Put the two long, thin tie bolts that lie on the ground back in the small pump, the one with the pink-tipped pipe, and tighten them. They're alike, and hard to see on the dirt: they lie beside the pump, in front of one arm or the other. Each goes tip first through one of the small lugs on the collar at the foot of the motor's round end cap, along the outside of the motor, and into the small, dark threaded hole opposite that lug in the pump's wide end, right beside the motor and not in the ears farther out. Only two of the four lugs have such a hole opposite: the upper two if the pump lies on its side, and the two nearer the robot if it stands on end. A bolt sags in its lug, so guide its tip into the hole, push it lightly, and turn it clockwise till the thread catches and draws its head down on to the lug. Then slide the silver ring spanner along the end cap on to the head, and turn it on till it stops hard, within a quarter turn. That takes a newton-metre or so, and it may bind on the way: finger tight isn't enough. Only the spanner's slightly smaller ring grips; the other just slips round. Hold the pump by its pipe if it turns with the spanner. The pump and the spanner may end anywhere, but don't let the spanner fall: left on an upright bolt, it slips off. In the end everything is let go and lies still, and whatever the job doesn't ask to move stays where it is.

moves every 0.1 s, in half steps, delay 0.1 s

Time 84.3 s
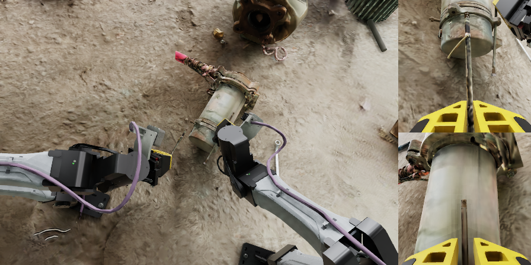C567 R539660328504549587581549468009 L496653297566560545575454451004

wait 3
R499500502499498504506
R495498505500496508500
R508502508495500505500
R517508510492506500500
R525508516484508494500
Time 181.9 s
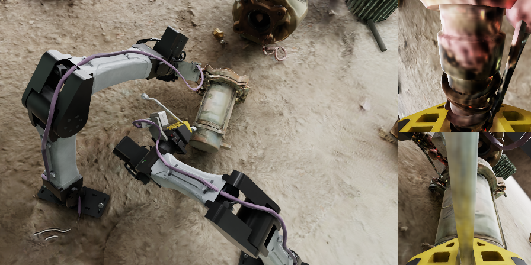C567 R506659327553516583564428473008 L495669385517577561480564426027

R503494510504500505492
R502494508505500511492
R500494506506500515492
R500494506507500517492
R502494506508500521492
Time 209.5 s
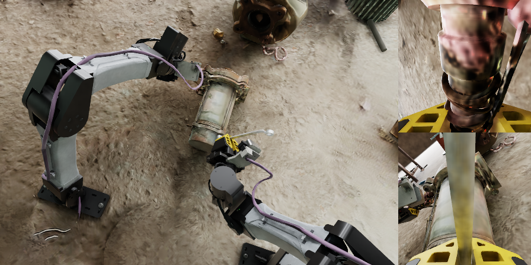C567 R537655315513519597582554479008 L495670385517578561481563425027

R499502490498502486492 L500494500
R502502493499502488492 L500494500
R505502496498502492492 L500494500
R504502499 L500494500
L500494500
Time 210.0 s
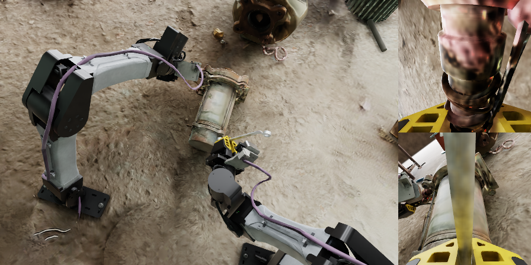C567 R536655314514520597585548478008 L495670385517578561481563425027

L500494500
L500494500
L500494500
R513504480493502496492 L500494500
R526510459485504490492 L500494500
R530516446471500494492 L500494500502502501534
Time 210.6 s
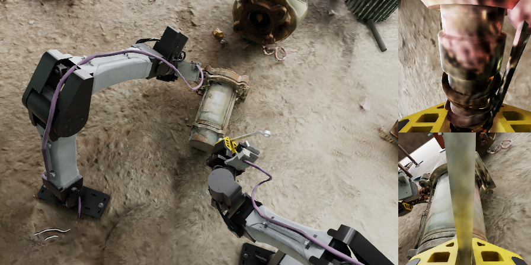C567 R537655312515521597586546477008 L495670385517578561481563425027

R528528444459494501492 L500494500502502501534
R526536459450492508492 L501494502503504503528
R520538474445492511492 L491480521509504504500
R515534486442492514492 L489478526511504503500
R515532487442492514492 L491478526511504503500
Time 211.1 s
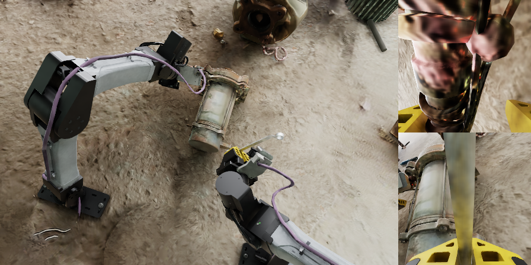C567 R543654305512540591585544470008 L497672381517580557481560422059

R514534484440492517492 L486470510507502504500
R512534482440490517492 L484462496505500503500
R510530483443490518492 L483442478
R508528485443490520492 L481420464
R509530489445490520492 L481400453506500500500
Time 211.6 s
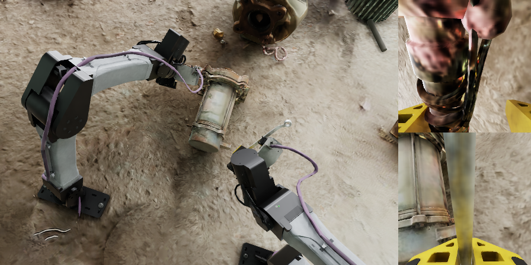C567 R548657305508564576582540458008 L495671381516581557478559422059

R508534492445490518492 L479396448506500500500
R499528490458490514492 L484428457
R500526492458488514492 L488452470502498501500
R505524495456490514492 L491470482504496501500
R516524506450492516492 L492478488
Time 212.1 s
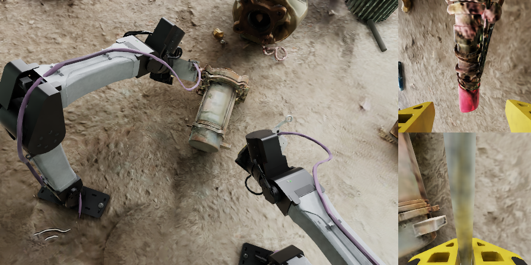C567 R553662304500585553579532448008 L493656374518579559478561424059

R519528507449492518492 L495476491506496498500
R518532503447490519492 L494476493504496499500
R516536500445490520492 L494478493504496499500
R517538501445490520492 L495478495504496499500
R519538501443492520492 L495476495505496496500
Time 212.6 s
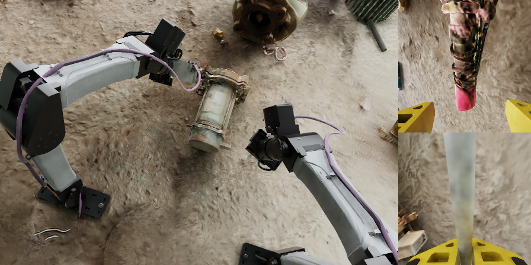C567 R559667308495595529577523440008 L492656373517580558477561424059

R520538498443492520492 L497478497505496496500
R522536496441494521492 L497484497
R521534494441494521492 L499494498
R521534492439496521492 L500506500
R517536493450498520492 L500506500
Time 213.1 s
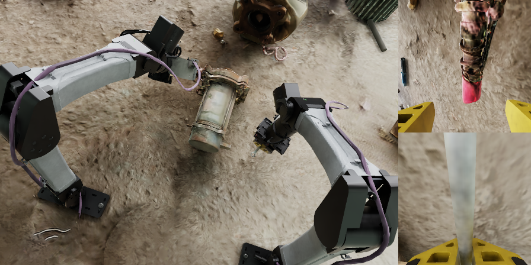C567 R567675315487599497577508437008 L492652373518578561480563425059

R510536493461500517492 L500506500
R504532493471500514492 L500506500
R498522492479500512492 L500506500
R495522491482502511492 L501504502
R494524485482504511492
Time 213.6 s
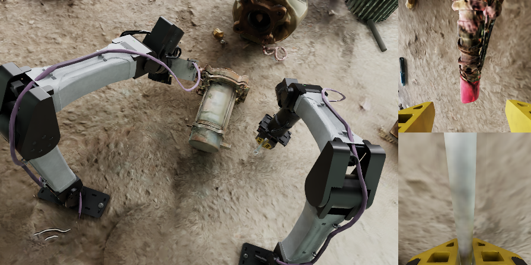C567 R571682319483597483578502437008 L492653373517578560480563425059

R494526485484504511492
R494526485484504509492
R495526489486504508492
R495526491488504510492
R496528493488504510492
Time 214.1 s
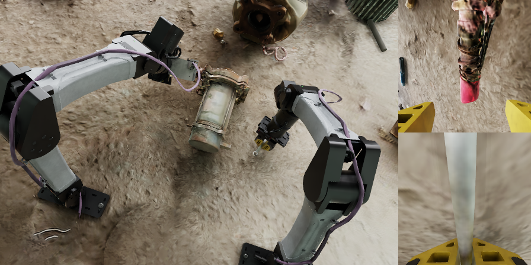C567 R571685318483596479578501437008 L492653373517578560480563425059

R494522493490506509492
R493518490490506509492
R491512490490504509492
R492512488488504508492
R492512486488504508492
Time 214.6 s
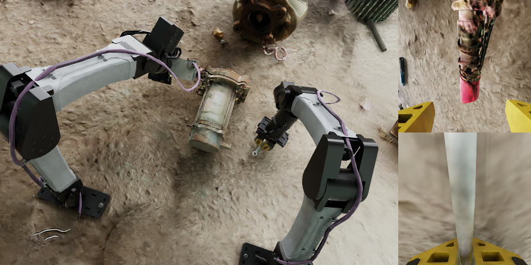C567 R572687319482596480578501437008 L492653373517578560480563425059

R492512486488504508492
R492508486490504507492
R495500489491504507492
R498498492495504504492
R498498494
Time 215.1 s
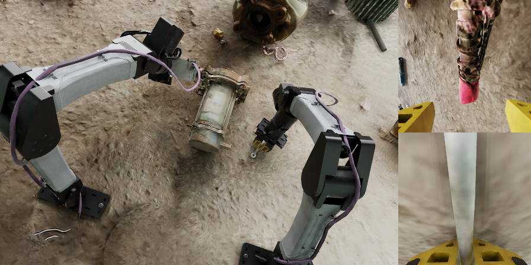C567 R571688318479595476577501436008 L492653373517578560480562425059

R499498496
hold
hold
hold
hold
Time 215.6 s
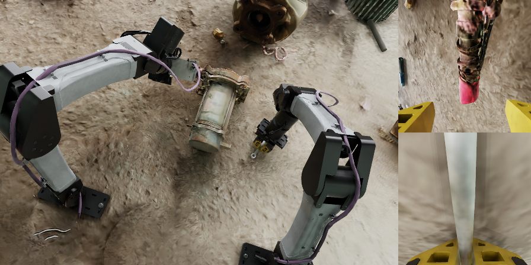C567 R571688317478594475576500435008 L492653373517578560480563425059

hold
R501500502502498499522
R501500502502498499522
R501500502500498500518
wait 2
R501504496
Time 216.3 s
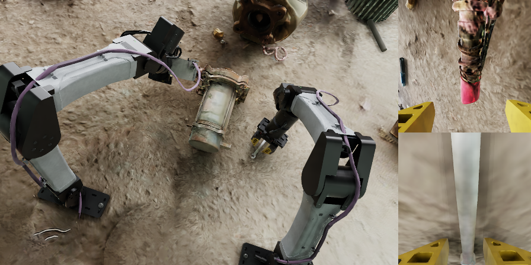C567 R571688318478594476576501435029 L492653373517578560480563425059

R499490488
R499474482494500500500
R500452484
R499430488500500500500
R501406502508500498500
R500388508514500498500
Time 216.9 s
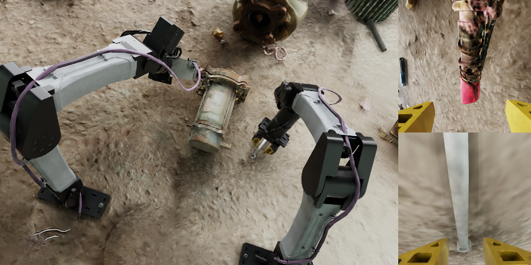C567 R570684316478594472576499435029 L492653373517578560480563425059

R502406506514500498500
R502436499510500499500
R499468490
R500482492
R501484496
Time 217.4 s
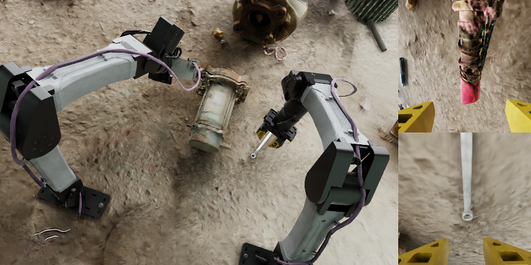C567 R571673318478595477576502435029 L492653373517578560480563425059

R499484498
R499484498
R499486498
R499490498
hold
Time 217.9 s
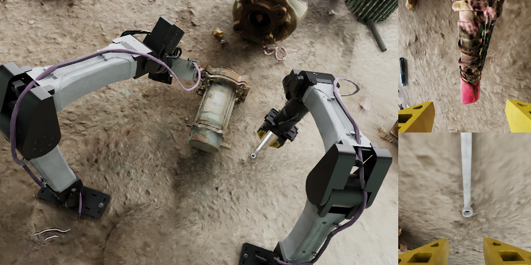C567 R571671317478595479576503435029 L492653373517578560480563425059

R499504498
R499506498
R499506498
R499504498
hold
hold
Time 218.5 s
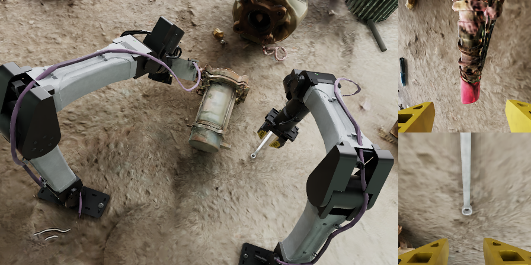C567 R571670317478595479576503435029 L492653373517578560480563425059

hold
hold
hold
hold
hold
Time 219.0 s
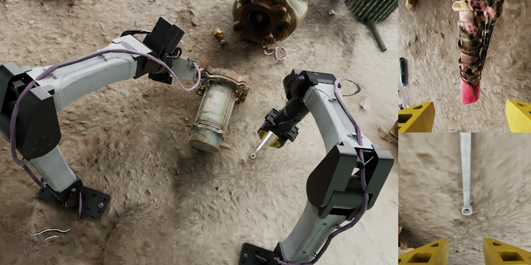C567 R571670317478595479576503435029 L492653373517578560480563425059

hold
hold
hold
hold
hold
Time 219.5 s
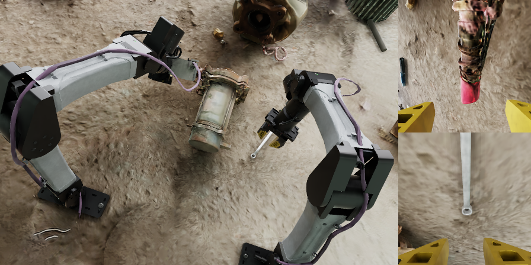C567 R571670317478595479576503435029 L492653373517578560480563425059

done
